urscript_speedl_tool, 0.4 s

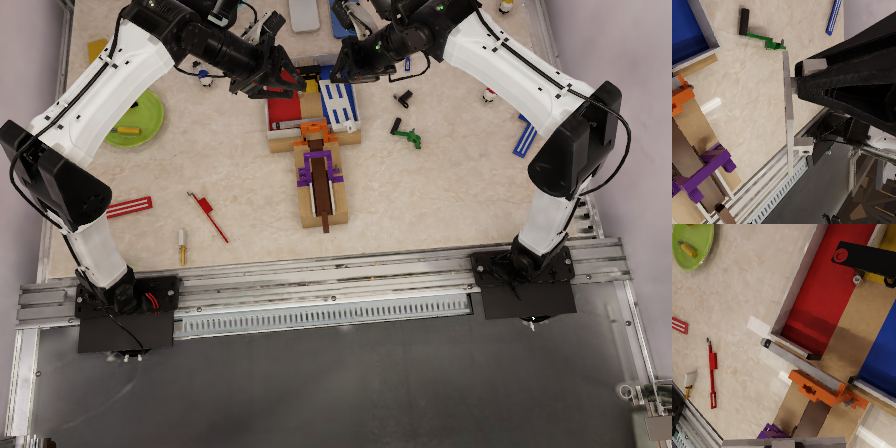R 0 692 474, -66 75 8, 70 57 43, 9. L -74 661 429, 74 67 -7, 66 -74 -8, 34. Camera 912, 0 96 28, 100 0 0

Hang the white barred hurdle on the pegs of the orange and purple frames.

speedl(in_tool([0.001, 0.000, 0.003, 0.01, 0.00, 0.00]), a=5) # right
rq_move(255) # right
speedl(in_tool([0.007, 0.013, 0.063, -0.02, 0.02, -0.01]), a=5) # left
rq_move(160) # left
